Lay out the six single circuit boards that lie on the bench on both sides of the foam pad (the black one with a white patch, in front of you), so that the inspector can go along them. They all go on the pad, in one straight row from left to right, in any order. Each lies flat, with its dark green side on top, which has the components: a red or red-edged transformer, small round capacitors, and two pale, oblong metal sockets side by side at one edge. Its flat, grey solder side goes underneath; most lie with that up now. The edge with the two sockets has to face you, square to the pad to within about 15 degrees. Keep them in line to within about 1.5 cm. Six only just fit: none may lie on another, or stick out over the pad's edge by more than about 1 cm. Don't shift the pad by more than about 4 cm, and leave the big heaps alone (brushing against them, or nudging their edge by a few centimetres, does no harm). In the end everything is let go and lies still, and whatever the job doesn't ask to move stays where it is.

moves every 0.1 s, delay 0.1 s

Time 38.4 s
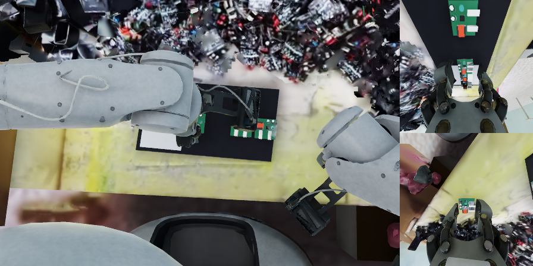C578 R524733264500600499433501574039e575619234 L460731284500600500490500401052e387637275

R468472513501477501490 L485476498500500499500
R463477515501468501490e483481539 L480475498500500494500
R465483515501462501490e475474547 L476476496500499491500
R468487514501460500490 L472479495499499490500
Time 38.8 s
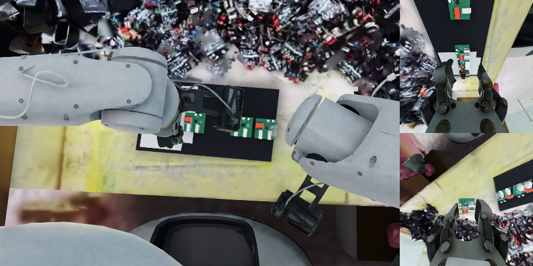C578 R512724268499600499411500546039e571614243 L454722283505600500490501401052e376632276

R466489514501461499490 L472480495499500489500e449484489
R465491514501461499490 L470482495500500490500
R464493515501460499490e441463546 L469483494500500491500
R465495515501460499490e437465540 L469485493499500490500
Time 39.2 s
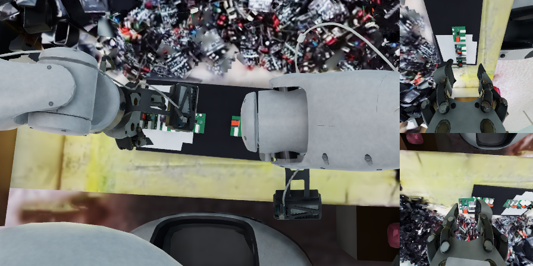C578 R497720273498600499400498490038e555604261 L442714281520598500490502401052e355626271

R467496516502460498490 L469485494499499490500
R468498515502460498490 L468486494500499490500
R469499514501460499490 L469486493500499489500e458491459
R472501513501461499490 L468487493499499489500e461491455
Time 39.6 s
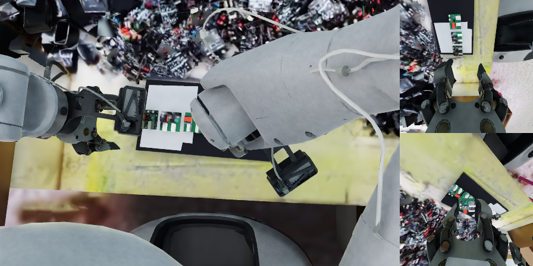C578 R483719278499600499423498436038e533594273 L430708279534594499489503401052e337621259

R475502512502461498490 L469488493499499488500
R479504509501462498490 L470489494499498487500
R482505509501464499490 L472490494499498486500
R489506508501475499490 L480494496499499490500
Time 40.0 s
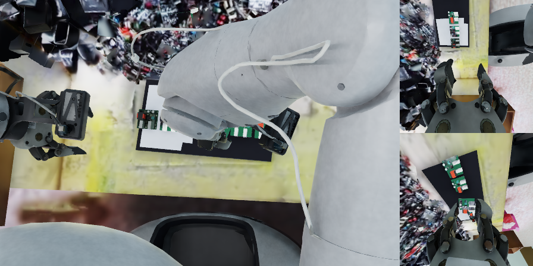C578 R472721282499600499470499405038e516591277 L418703277551586498490504401052e324616242

R494506505501484499490e466492498 L486497497499499494500
R497504502501493500490e474492497 L495498498499499496500
R502500504501498498490 L498499499
R502499504
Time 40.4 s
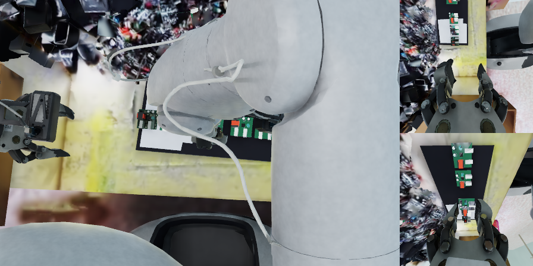C578 R470723283500600499490499401038e506589277 L413701276558582498491504400052e320614235

R501499503
R501499502
hold
hold
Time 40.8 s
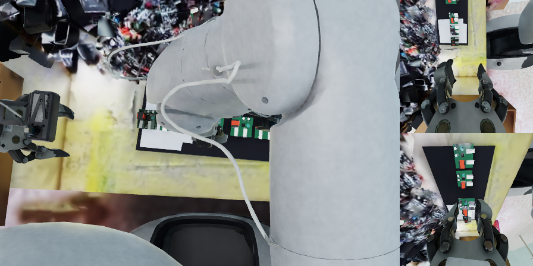C578 R470722283500600499490499401038e505589277 L413701276558581498491504400052e320614234

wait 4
R501509500500498500490
R502519499501497500490
R502523497e479512501
R501522496e477511500
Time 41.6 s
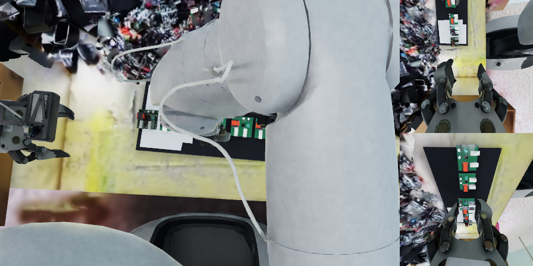C578 R470727284500600501491501400038e504591277 L413701276558581498491504400052e320614234

R501515499
R500510498
R499506499499499500516
R499504499500499500516e491501499
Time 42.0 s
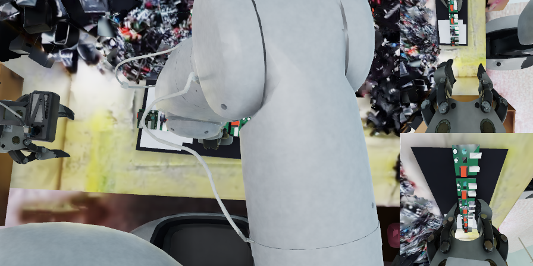C578 R471732283501600500492500400040e498595277 L413701276558581498491504400052e320614234

R499501499500500500512e491498498
hold
R502491499
R504483498
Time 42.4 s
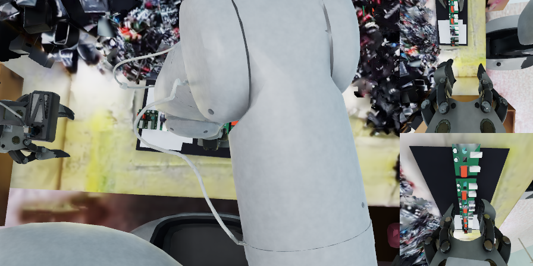C578 R471732283501600500492500400053e497593277 L413701276558581498491504400052e320614234

R515473497500510503500
R525468495500520506500
R528473496499530508500
R527479496498536510500e551482492
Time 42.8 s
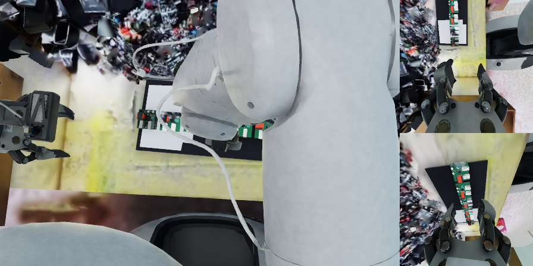C578 R478722282496600500473499404053e507585275 L413701276558581498491504400052e320614234

R528482495496536510500e554487488
R530482495495536509500
R529483496494537510500
R530484495493536511500
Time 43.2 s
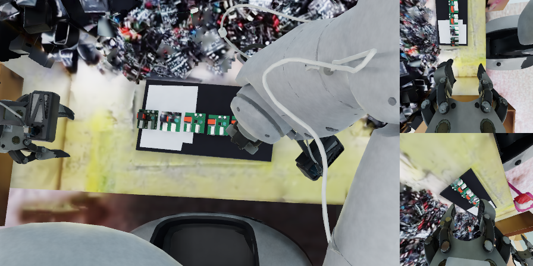C578 R489715279482598500430487430053e529579269 L413701276558581498491504400052e320614234

R531485495492536510500
R531485495491536510500
R529486495489535510500
R529487496488535510500
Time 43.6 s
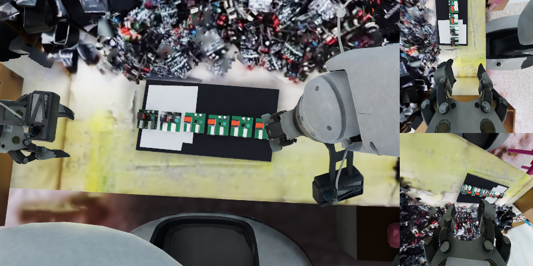C578 R501709277468595500408469476053e549578257 L413701276558581498491504400052e320614234

R528488498488534510500
R527489499487534510500
R524490499485534510500
R523491500484533509500
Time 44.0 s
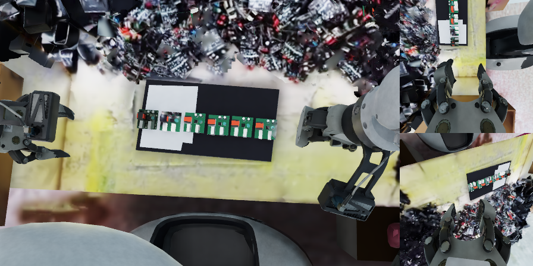C578 R512704274454589500415456530053e563578244 L413701276558581498491504400052e320614234

R520493500483531509500
R517495500483529509500
R512497501488521506500
R509498501492513503500
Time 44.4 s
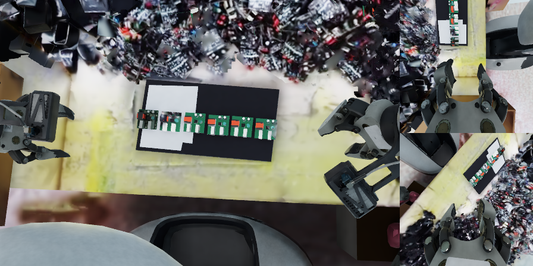C578 R519701273443582501443459571053e568581236 L413701276558581498491504400052e320614234

R504499501496506501500
R502500501
hold
hold
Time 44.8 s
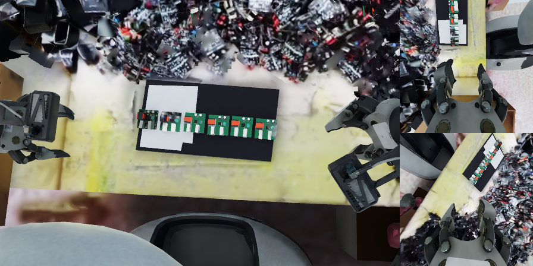C578 R520701273441581501449462577053e569581235 L413701276558581498491504400052e320614234

hold
hold
hold
hold
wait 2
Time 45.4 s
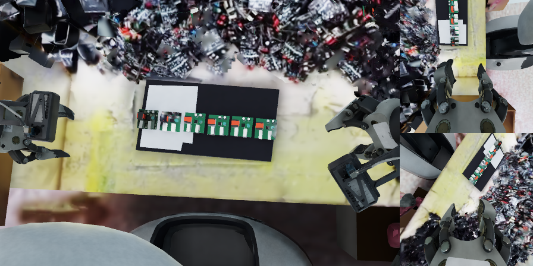C578 R520701273441581501450462578053e569581235 L413701276558581498491504400052e320614234

hold
hold
hold
hold
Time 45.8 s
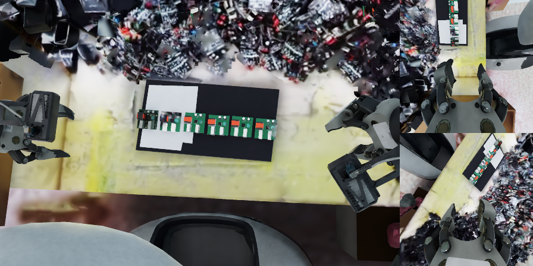C578 R520701273441581501450462578053e569581235 L413701276558581498491504400052e320614234

hold
hold
hold
hold
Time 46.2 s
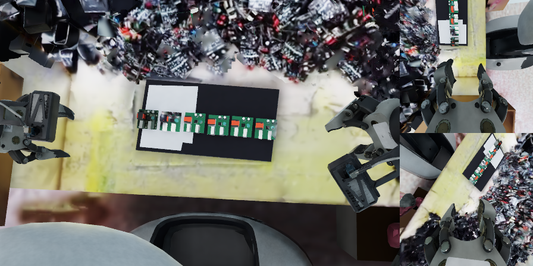C578 R520701273441581501450462578053e569581235 L413701276558581498491504400052e320614234

done
